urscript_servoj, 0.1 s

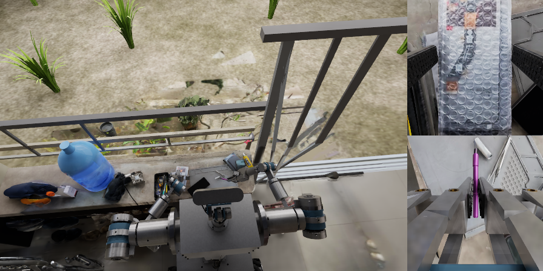R joints 115 -73 -111 -70 50 74 -63, 417 -158 55, 16 48 -87, 95 -32 -1, 6. L joints -85 -95 130 -93 20 69 -31, 480 194 45, 44 -9 -89, -17 -98 1, 91. Camera -151 49 1602, 53 -3 -85, -8 -100 -2
servoj([2.0047, -1.2730, -1.9319, -1.2165, 0.8759, 1.2942, -1.0931]) # right
rq_move(237) # right
servoj([-1.4889, -1.6548, 2.2605, -1.6172, 0.3450, 1.2001, -0.5490]) # left
rq_move(7) # left

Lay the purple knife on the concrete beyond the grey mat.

servoj([2.0034, -1.2714, -1.9294, -1.2498, 0.8610, 1.3135, -1.0610]) # right
rq_move(255) # right
servoj([-1.4988, -1.6322, 2.2833, -1.6381, 0.3286, 1.2177, -0.5686]) # left
rq_move(117) # left
